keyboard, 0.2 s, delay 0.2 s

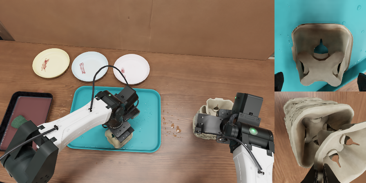R 303 643 225, 20 88 44, 9 -46 88, 8. L -64 772 245, 2 100 2, 68 0 -73, 85. Camera 847, 2 88 47, 100 -2 0

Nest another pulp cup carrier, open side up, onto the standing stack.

R> a1 f8 x8 L> f8
